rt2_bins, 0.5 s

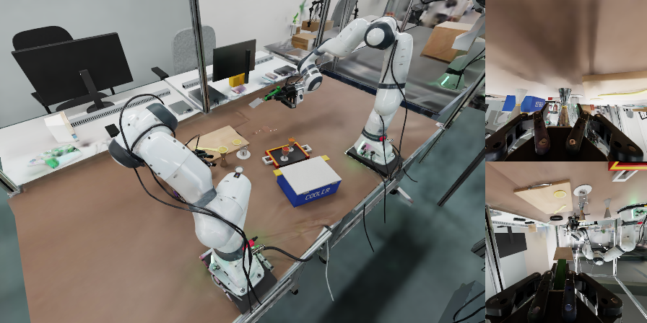R 507 -162 277, 22 98 -1, -97 22 8, 20. L 471 273 58, -34 -83 -44, 93 -35 -4, 62. Camera -352 753 964, 55 -46 -70, -64 -77 0

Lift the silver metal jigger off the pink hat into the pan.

0 128 128 128 128 128 128 255 121 112 125 127 128 127 70
